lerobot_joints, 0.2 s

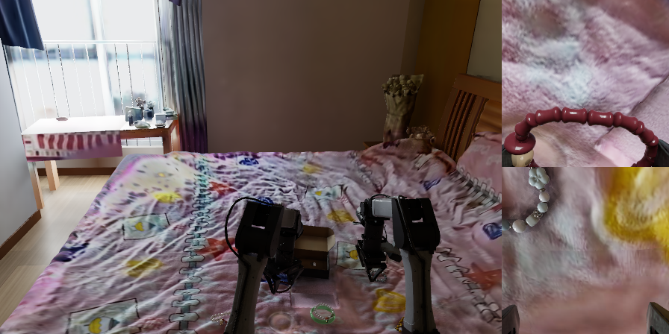R joints 0 114 89 -63 1 91, 386 -231 95, 5 -2 -100, -100 1 -5, 74. L joints -26 118 91 -66 -2 -61, 341 68 83, -3 5 -100, 56 -83 -6, 73. Camera -704 233 897, 93 -6 -36, -6 -100 0
{"right_j1.pos": 0.4, "right_j2.pos": 114.1, "right_j3.pos": 89.3, "right_j4.pos": -62.7, "right_j5.pos": 1.2, "right_j6.pos": 91.0, "right_grip.pos": 76, "left_j1.pos": -26.4, "left_j2.pos": 118.1, "left_j3.pos": 90.8, "left_j4.pos": -65.5, "left_j5.pos": -1.9, "left_j6.pos": -60.5, "left_grip.pos": 74}

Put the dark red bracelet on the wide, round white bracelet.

{"right_j1.pos": -5.0, "right_j2.pos": 120.6, "right_j3.pos": 98.5, "right_j4.pos": -64.9, "right_j5.pos": -0.8, "right_j6.pos": 91.6, "right_grip.pos": 74, "left_j1.pos": -32.4, "left_j2.pos": 114.8, "left_j3.pos": 88.5, "left_j4.pos": -63.8, "left_j5.pos": 3.6, "left_j6.pos": -71.4, "left_grip.pos": 69}
